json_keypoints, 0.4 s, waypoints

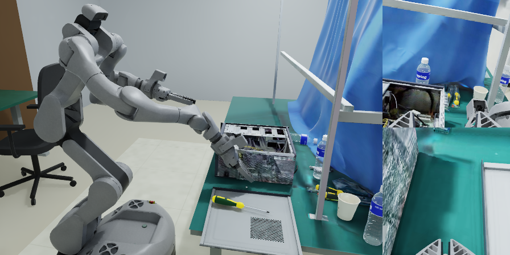R 731 -100 47, 65 4 -76, 7 -100 1, 5. L 441 7 356, 97 -8 -25, -4 -99 16, 58. Base. Camera 665 -1263 703, -16 93 -34, 98 17 0
{"right": {"points": [653.1, -104.0, 138.6, 729.8, -87.0, 47.1, 731.4, -112.0, 47.2]}, "left": {"points": [325.4, 16.3, 385.5, 439.8, -31.6, 362.1, 442.8, 45.7, 349.9]}, "base": [0.0, 0.0, 0.000]}

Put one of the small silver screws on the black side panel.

{"right": {"points": [652.9, -136.9, 143.4, 730.1, -122.9, 52.1, 731.3, -142.9, 52.2]}, "left": {"points": [325.5, 16.5, 385.6, 439.8, -32.3, 362.2, 443.0, 46.4, 349.7]}}
